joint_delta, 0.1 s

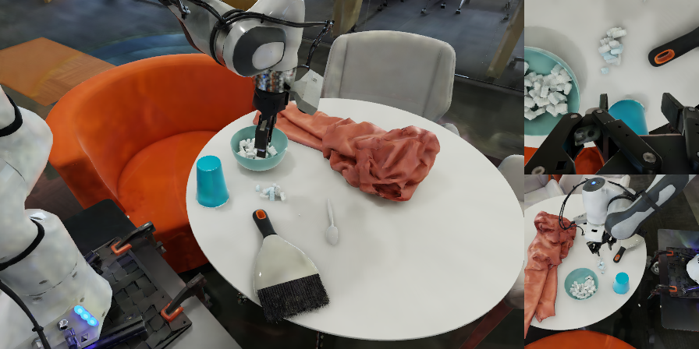R joints -42 9 40 -133 -2 137 -126, 502 -8 178, -5 8 -100, -83 -55 0, 60. Camera 28 -496 701, 51 54 -67, 72 -69 -1

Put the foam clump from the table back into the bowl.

R518520484489449542556499
